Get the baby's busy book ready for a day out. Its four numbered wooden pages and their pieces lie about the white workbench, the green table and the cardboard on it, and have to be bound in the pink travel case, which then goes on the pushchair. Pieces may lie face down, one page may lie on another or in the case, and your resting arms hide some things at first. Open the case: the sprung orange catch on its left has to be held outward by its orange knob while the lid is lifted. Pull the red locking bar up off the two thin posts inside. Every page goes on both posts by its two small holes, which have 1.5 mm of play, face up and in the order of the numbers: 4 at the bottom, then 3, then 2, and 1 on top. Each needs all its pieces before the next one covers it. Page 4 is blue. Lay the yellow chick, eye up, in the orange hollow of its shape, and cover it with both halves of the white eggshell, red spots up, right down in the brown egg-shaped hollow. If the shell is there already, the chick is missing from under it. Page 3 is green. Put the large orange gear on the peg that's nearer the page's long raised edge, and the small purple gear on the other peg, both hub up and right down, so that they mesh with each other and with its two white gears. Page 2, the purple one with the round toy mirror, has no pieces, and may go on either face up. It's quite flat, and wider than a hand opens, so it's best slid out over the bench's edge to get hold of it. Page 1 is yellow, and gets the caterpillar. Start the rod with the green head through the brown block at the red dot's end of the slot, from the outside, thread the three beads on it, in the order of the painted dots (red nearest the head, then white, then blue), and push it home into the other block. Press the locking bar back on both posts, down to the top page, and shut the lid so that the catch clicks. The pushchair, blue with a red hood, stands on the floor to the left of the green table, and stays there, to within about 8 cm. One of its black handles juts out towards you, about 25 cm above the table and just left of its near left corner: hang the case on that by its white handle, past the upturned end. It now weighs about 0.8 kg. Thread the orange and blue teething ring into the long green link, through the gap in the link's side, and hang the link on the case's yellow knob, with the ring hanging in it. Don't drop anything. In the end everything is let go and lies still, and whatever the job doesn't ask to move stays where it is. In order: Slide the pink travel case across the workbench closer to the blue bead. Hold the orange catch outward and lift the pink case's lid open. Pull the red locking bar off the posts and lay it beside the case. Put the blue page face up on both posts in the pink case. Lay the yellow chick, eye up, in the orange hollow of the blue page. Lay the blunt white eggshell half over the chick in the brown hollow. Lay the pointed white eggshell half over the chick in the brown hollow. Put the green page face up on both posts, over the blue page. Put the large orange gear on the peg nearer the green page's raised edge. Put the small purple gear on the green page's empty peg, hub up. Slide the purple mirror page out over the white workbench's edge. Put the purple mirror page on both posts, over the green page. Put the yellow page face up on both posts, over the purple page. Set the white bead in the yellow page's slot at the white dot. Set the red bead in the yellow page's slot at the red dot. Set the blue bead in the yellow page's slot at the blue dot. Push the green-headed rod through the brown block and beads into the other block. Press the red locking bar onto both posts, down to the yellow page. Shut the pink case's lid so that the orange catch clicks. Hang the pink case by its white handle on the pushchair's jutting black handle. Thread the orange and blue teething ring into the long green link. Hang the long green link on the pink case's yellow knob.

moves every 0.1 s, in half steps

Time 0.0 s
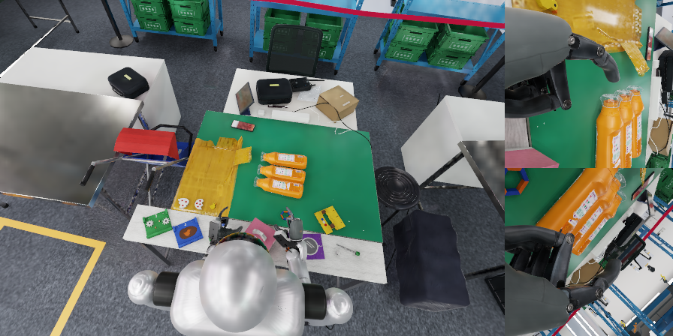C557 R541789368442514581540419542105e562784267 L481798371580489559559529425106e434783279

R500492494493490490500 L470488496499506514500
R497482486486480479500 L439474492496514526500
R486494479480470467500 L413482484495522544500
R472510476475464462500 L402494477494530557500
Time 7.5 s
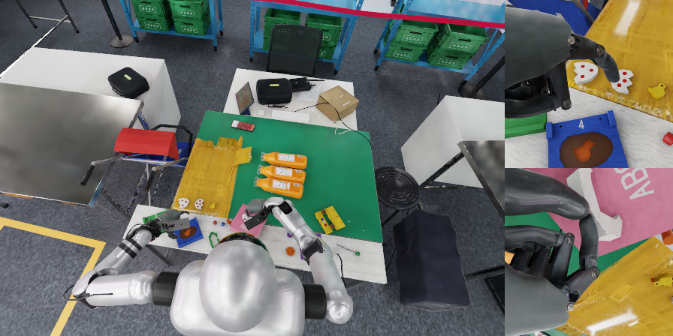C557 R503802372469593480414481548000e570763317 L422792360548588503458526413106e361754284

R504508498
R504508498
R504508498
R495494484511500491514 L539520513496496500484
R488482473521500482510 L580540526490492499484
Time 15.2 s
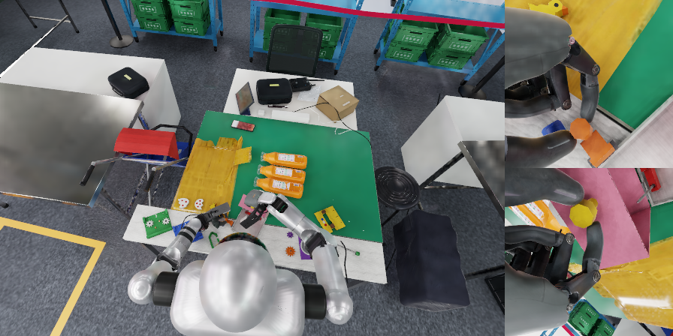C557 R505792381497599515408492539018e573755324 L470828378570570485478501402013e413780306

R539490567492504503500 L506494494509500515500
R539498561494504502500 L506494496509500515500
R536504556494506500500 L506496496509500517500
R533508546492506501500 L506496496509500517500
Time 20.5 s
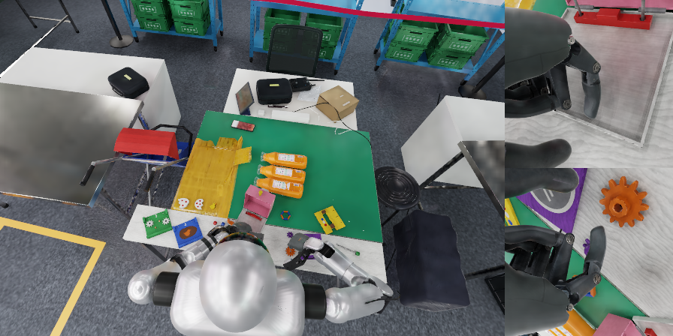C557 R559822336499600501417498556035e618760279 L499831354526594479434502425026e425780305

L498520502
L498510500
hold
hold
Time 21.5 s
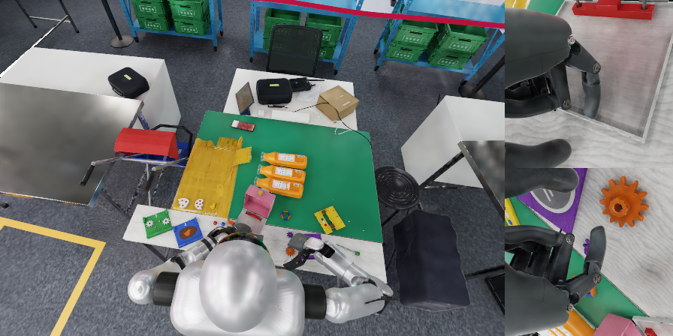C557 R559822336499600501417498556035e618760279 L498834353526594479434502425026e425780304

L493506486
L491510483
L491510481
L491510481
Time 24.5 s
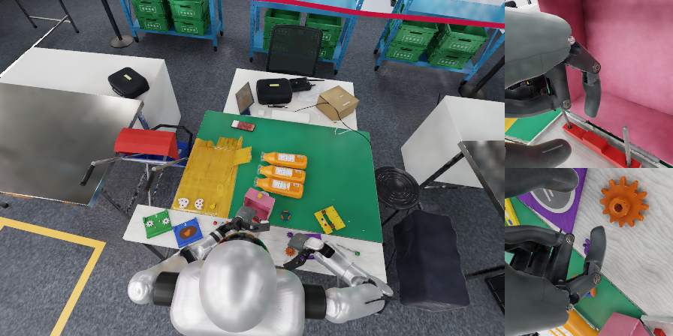C557 R559822336499600501417498556035e618760279 L506821379530592524444538426026e434776312

hold
hold
hold
L505516510
L509534517
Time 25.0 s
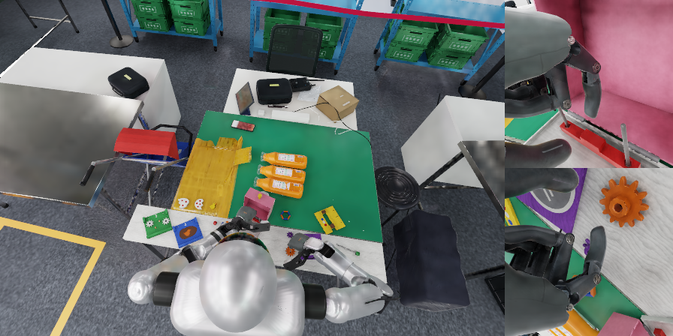C557 R559822336499600501417498556035e618760279 L507824380530592524444537426026e436775313

L511536517
L511532515
L507526510
L504520504
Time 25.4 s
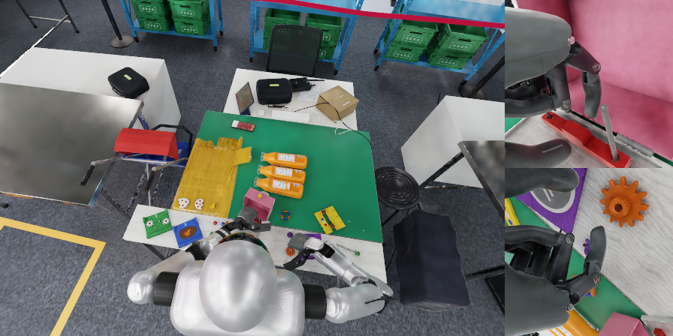C557 R559822336499600501417498556035e618760279 L509830382530592524443537427026e444771316

L500514502502500498488
L500508502502500498488
L500506502500500500488
L502502502498500500494
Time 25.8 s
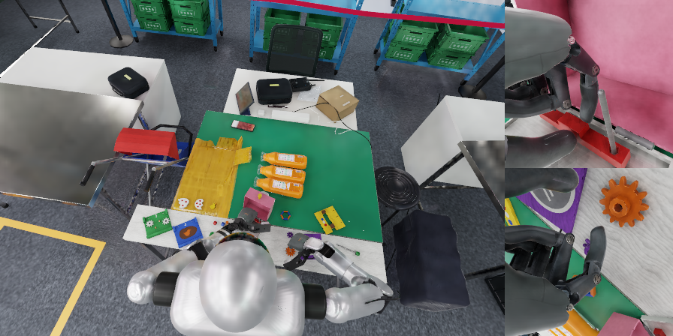C557 R559822336499600501417498556035e618760279 L509833382530592525443538427011e447768317

L500500502500500500490
L500500500500500500492
L500500500500500500492
L500500500500500500492
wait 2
L500490500
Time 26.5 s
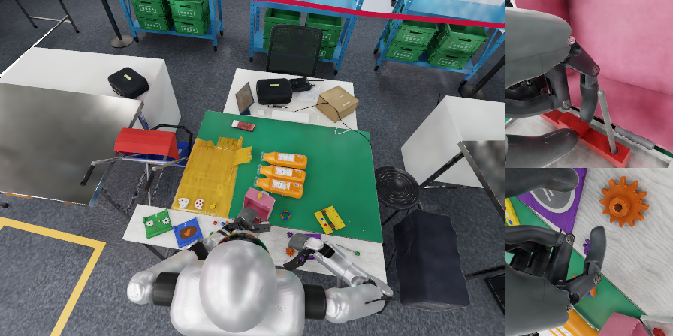C557 R559822336499600501417498556035e618760279 L509833382530592525443538427010e448768317

L500480500
L498456500e440524502
L496438500e432520507
L494430500
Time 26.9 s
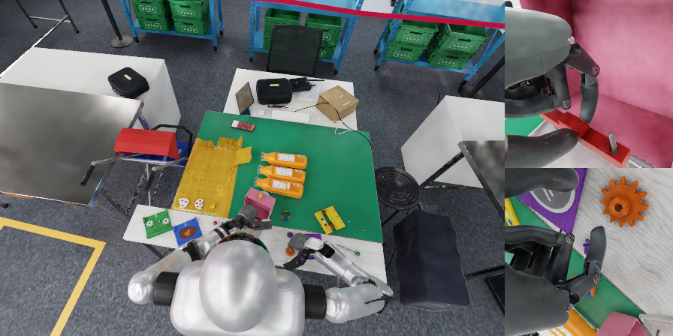C557 R559822336499600501417498556035e618760279 L509822382530592524443537427010e438772317

L494428500
L496460500
L496490502
L494504500
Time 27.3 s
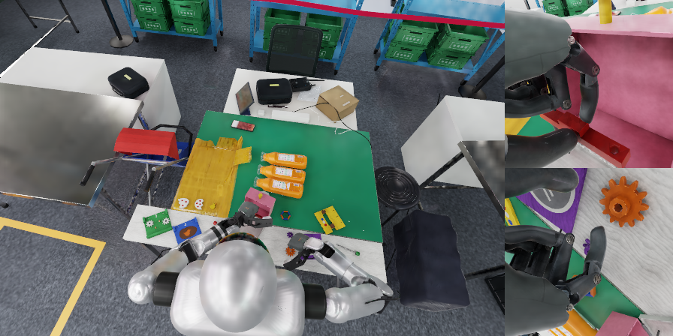C557 R559822336499600501417498556035e618760279 L509815382530592525443538427010e433773318

L496502500
L496502500
hold
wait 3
L480504469500504500492
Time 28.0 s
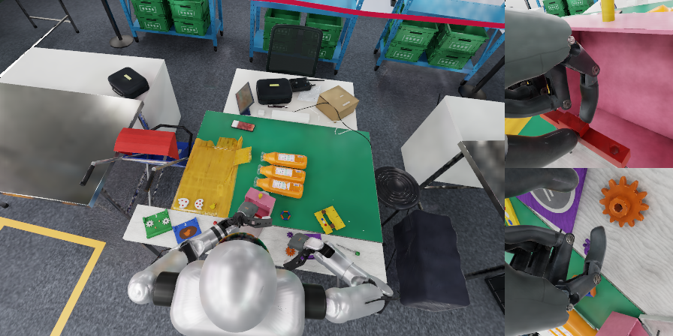C557 R559822336499600501417498556035e618760279 L508814381531592525443538427010e431774317

L459506439502510498492
L439526412502516500492
L431534403500518502492
L428538397500520502492
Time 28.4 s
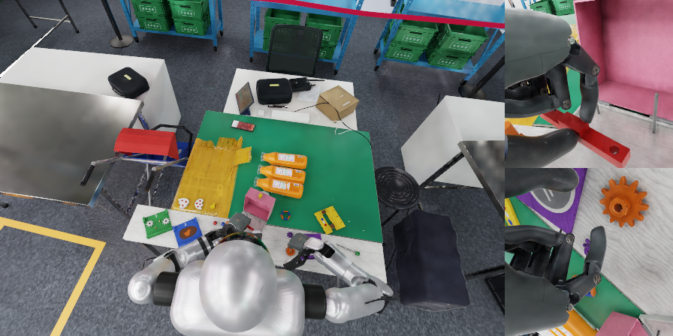C557 R559822336499600501417498556035e618760279 L498817367534591523437540433010e416779309

L430536397500520500492
L430538397500518500492e417504430
L430536397502518502492e421498432
L453550431500512500492
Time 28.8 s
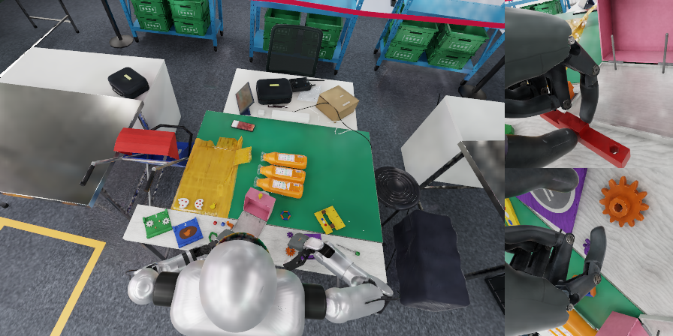C557 R559822336499600501417498556035e618760279 L484825345538591519428542444010e398780296

L475564464498506500492
L491548487
L501528492
L506510498
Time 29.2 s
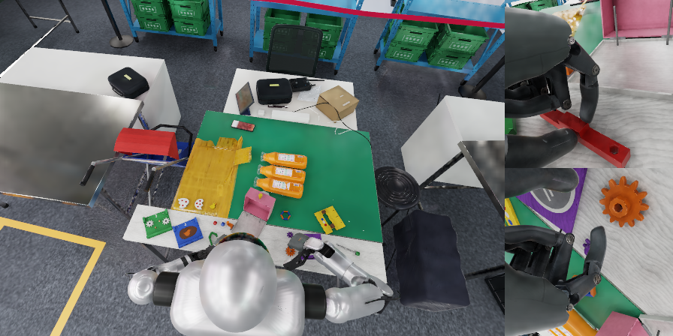C557 R559822336499600501417498556035e618760279 L481833342537591518427541445010e398780293

L504504498
L504498498500502500515
L504494498500502500515
L504490498500500500511
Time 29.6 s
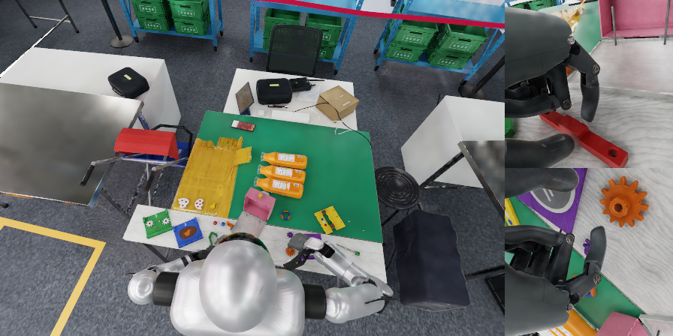C557 R559822336499600501417498556035e618760279 L482832342538591518427541445018e398780293

L500490500
L500496498
hold
hold
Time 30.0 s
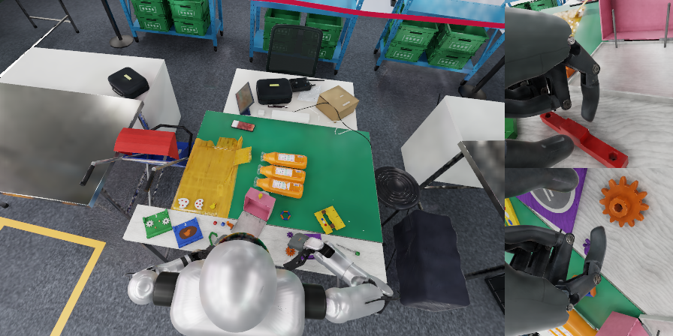C557 R559822336499600501417498556035e618760279 L482831342537591518427541445019e397780293

hold
L500472500
L500442500
L460452505500474496500
L419474512497448492500
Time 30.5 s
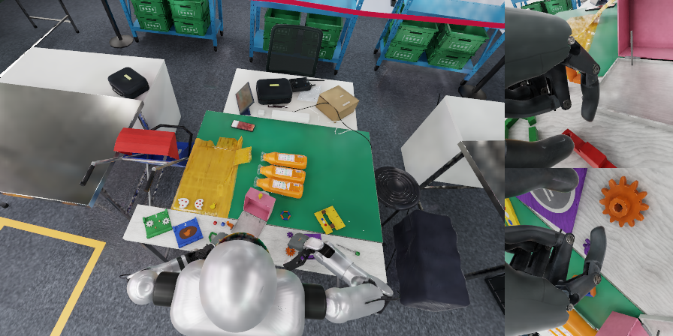C557 R559822336499600501417498556035e618760279 L476823343537590523436542435019e393779290

L398498503491436493505
L394502504491432491505
L394504502491432491505e505498397
L394506504491432491500e523500396
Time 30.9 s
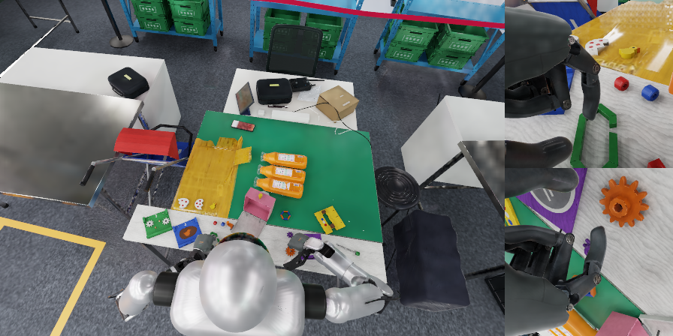C557 R559822336499600501417498556035e618760279 L453822346528589535478541412022e390778273

L398506499491428489505
L398504503491430489500
L400502505493430488505
L398502503493428488500e623506423
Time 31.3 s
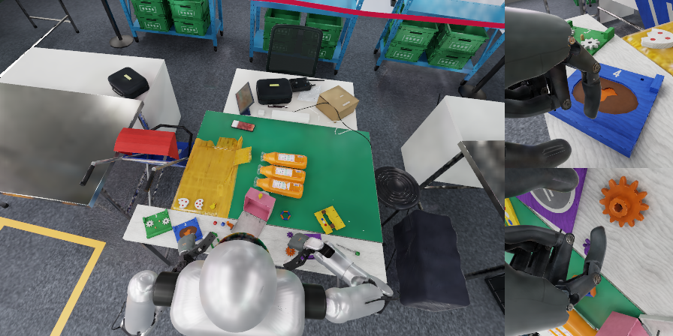C557 R559822336499600501417498556035e618760279 L431823348514590542528537411026e401778257

L444502498493458492500e583502458
L488502497498486496500
hold
hold
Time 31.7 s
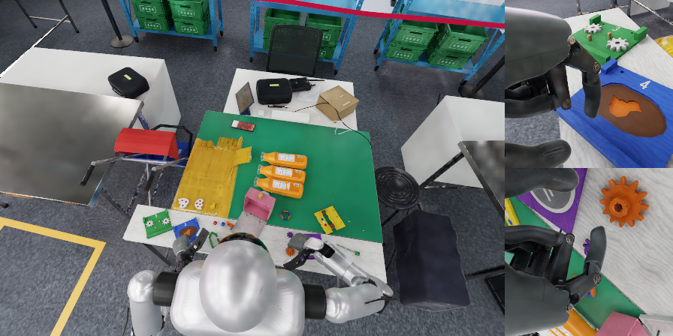C557 R559822336499600501417498556035e618760279 L427823347511590542539535415027e410779253

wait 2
L495524514500502500496
L490542525
L489528521e531510514
L495520510e542506501
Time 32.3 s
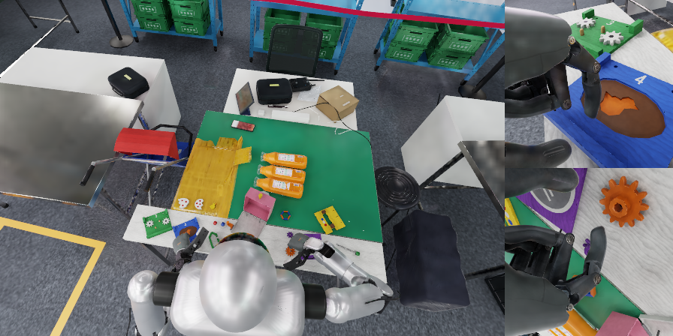C557 R559822336499600501417498556035e618760279 L425829351511590542538535414026e413780256

L502526502
L500520502500498498490
L500510504500500500490e526502502
L500508502500500500491e530500500
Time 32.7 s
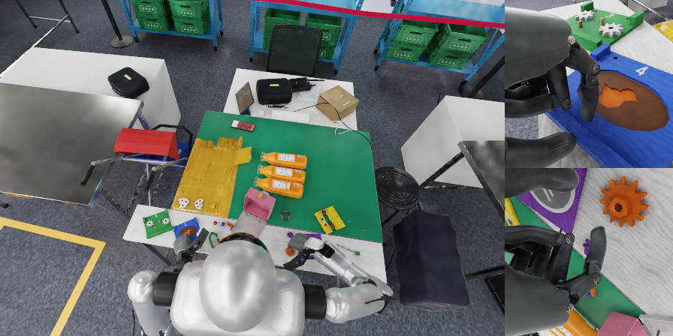C557 R559822336499600501417498556035e618760279 L425832351511590542538535414013e418781256

L502510500500498498494
L502508500500500500491
L500508500498500500494
L500508498498500500494
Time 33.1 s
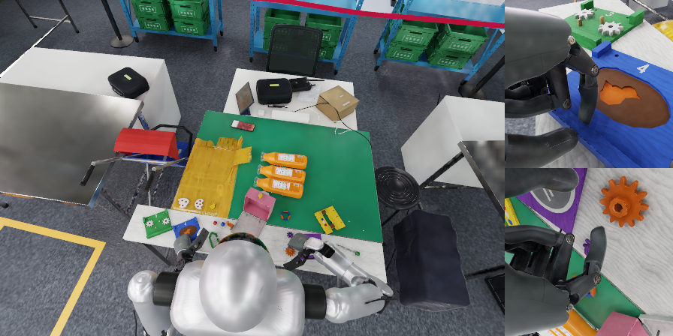C557 R559822336499600501417498556035e618760279 L425833351511590543539536415008e419781256

L502508496498500500494
L502508496
L502508496
L502500496
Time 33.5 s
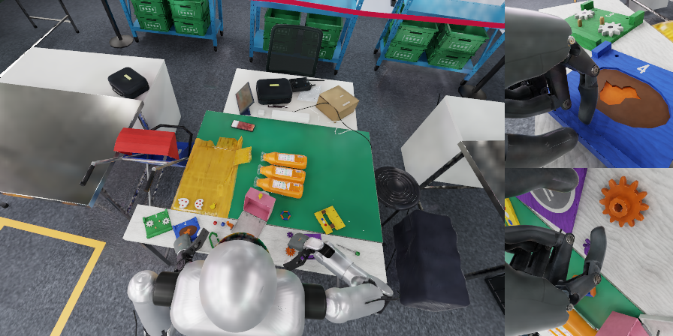C557 R559822336499600501417498556035e618760279 L425833351511590543539536415008e419781256

L502492496
L500478496
L500464500e513494485
L500474500e513496489
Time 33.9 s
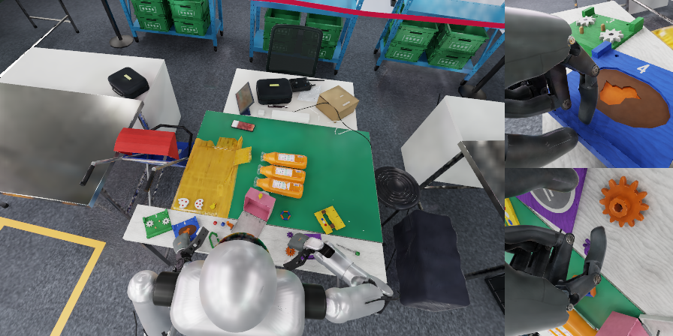C557 R559822336499600501417498556035e618760279 L425829351511590542538535414008e420780254

L502492500
hold
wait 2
L546470499500520500494
L592442497500540500494
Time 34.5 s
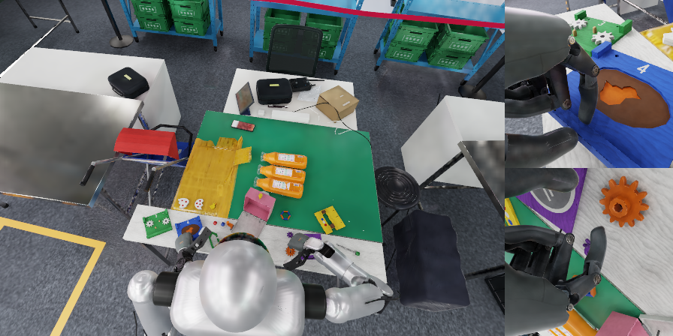C557 R559822336499600501417498556035e618760279 L432824351515591540530534411008e421780253

L612430496502546498494
L610434494500546500494e506500502
L616448494500548500494e511506513
L624458497502548498494
